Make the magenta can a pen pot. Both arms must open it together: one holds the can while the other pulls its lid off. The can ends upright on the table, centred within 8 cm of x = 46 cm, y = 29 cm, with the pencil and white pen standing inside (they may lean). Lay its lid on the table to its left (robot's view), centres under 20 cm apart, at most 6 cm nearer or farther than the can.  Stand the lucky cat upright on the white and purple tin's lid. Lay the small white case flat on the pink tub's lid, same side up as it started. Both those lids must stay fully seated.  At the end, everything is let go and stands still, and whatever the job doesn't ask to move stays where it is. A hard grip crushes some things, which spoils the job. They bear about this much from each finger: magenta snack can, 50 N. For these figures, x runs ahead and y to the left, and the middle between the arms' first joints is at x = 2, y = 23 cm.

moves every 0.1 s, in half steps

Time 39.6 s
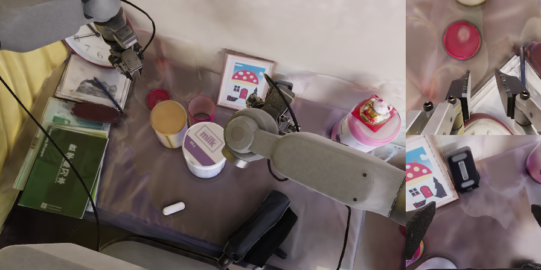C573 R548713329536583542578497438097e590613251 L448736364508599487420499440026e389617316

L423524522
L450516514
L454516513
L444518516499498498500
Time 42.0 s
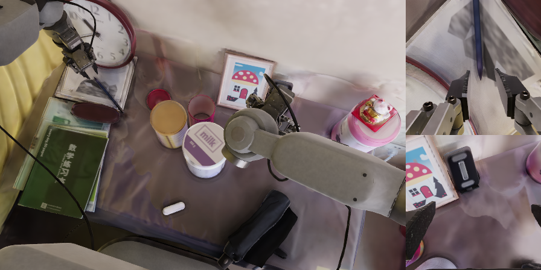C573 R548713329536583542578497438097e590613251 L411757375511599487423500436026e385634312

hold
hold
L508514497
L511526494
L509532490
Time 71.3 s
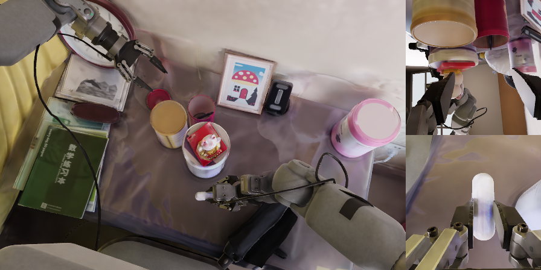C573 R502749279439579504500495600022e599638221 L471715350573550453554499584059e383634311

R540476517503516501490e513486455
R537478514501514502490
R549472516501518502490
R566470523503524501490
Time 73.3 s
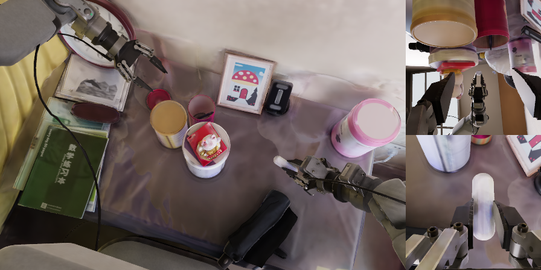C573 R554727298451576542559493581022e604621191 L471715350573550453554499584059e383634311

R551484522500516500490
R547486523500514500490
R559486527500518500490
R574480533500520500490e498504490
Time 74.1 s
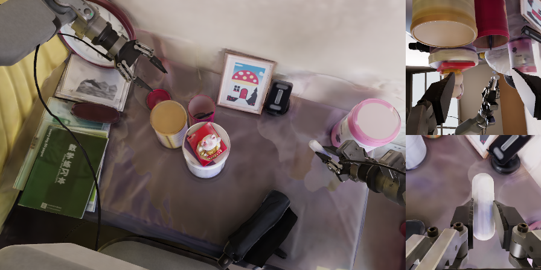C573 R577722307462577551576494565022e603620189 L471715350573550453554499584059e383634311

R546490528498512501490
R548492527498512501490
R557492533498516501490
R571490538497518499490
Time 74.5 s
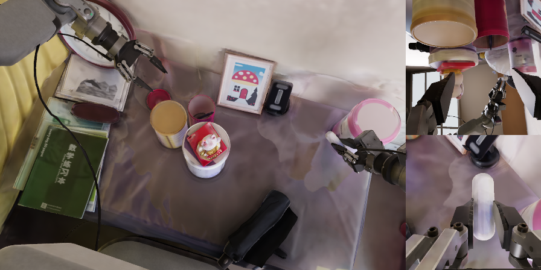C573 R587721312467578553582496557022e604621191 L471715350573550453554499584059e383634311

R548492527500512500490
R548490527500512500490
R558492530498516501490
R568488539498518501490
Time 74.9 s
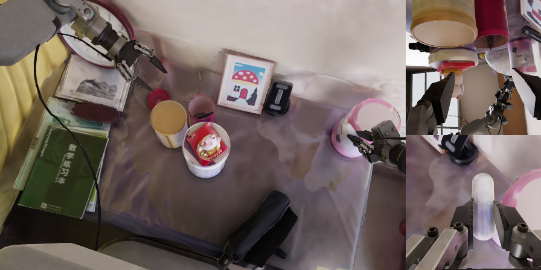C573 R598720317472579555587497549022e604623195 L471715350573550453554499584059e383634311

R548492527498512501490
R548492527498512501490
R558492530498516501490
R562488535500516500490
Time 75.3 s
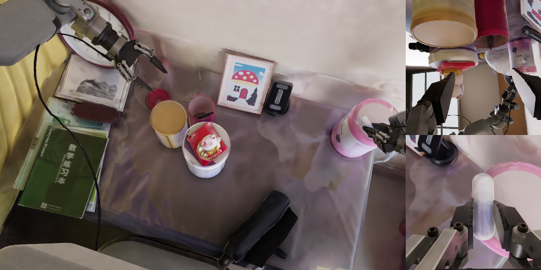C573 R609719322477580556591498541022e604625199 L471715350573550453554499584059e383634311

R548490525500512500490
R535502521498510501490e498518518
R528512518498508501490e496522518
R522516513500506500490
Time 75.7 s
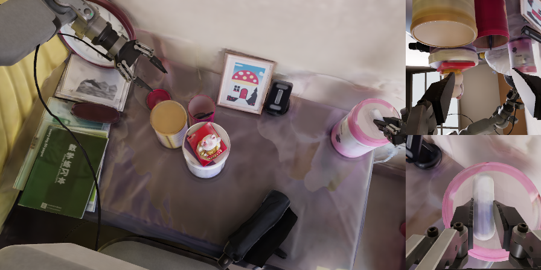C573 R616720326480580556594499535022e604627203 L471715350573550453554499584059e383634311

R520514508498506501490
R513512506
R504514505
R501516504
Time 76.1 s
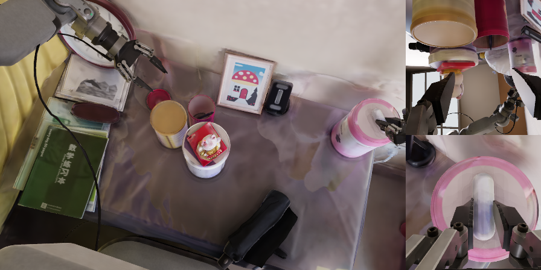C573 R618722327481580556594499533022e603629205 L471715350573550453554499584059e383634311

R501516502
R501516502
R501514502
R498508501500502500520
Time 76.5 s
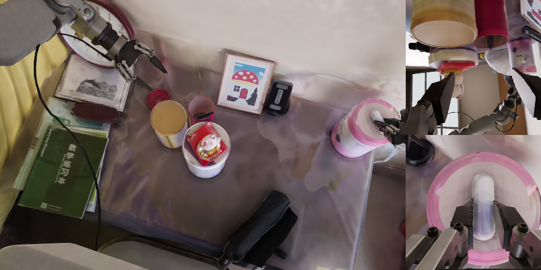C573 R618724327481580556594499533023e603630206 L471715350573550453554499584059e383634311

R500504500500502500520
R497502499500500500517
R500502500500500500505
hold
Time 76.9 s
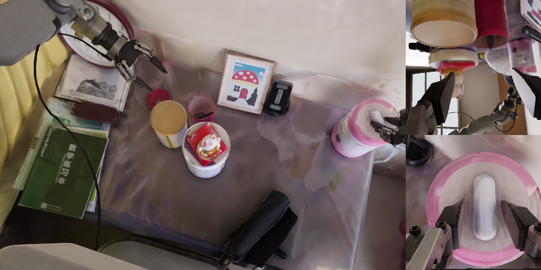C573 R618725327482580557595499532041e603629205 L471715350573550453554499584059e383634311

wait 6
R500480500
R500460500
R500440487502500499510
R497432474502500499510
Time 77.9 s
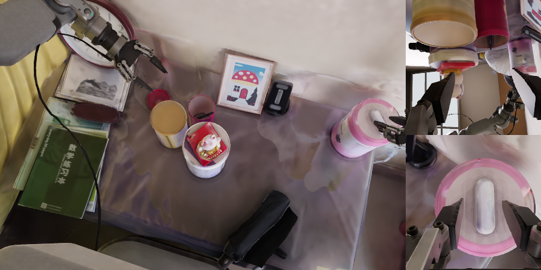C573 R618718325482581556595499532046e604626201 L471715350573550453554499584059e383634311

R493438451500500500526
R487442441503498501521
R486456445502498499524
R489466457500498500514
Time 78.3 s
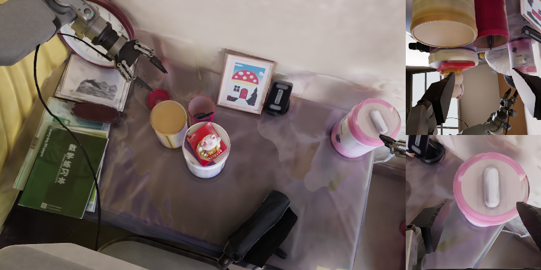C573 R617708314482580557595499532075e603620189 L471715350573550453554499584059e383634311

R489482481501498502508
R499492496
R498496501
hold
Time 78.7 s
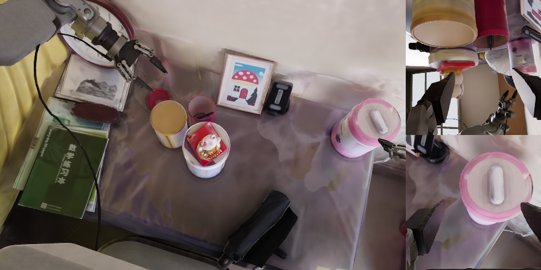C573 R616707312481580557594499533079e603618187 L471715350573550453554499584059e383634311

hold
hold
hold
hold
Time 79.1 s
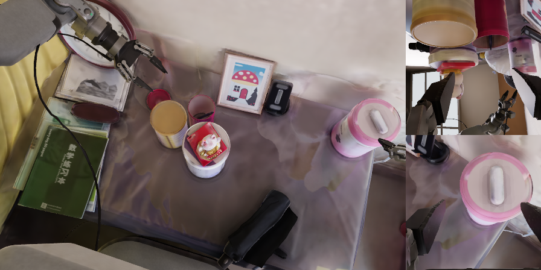C573 R616706312481580557594499533079e603618187 L471715350573550453554499584059e383634311

hold
hold
hold
hold
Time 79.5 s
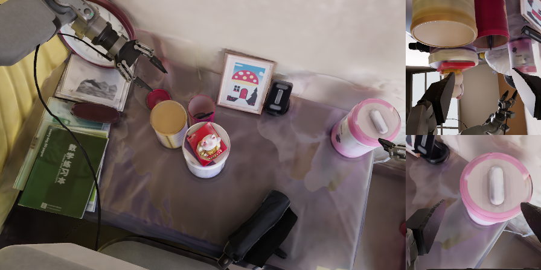C573 R616706312481580557594499533079e603618187 L471715350573550453554499584059e383634311

hold
hold
hold
hold
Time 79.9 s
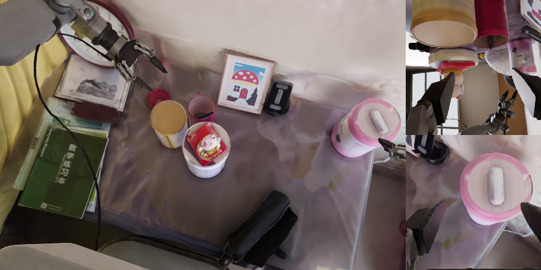C573 R616706312481580557594499533079e603618187 L471715350573550453554499584059e383634311

done
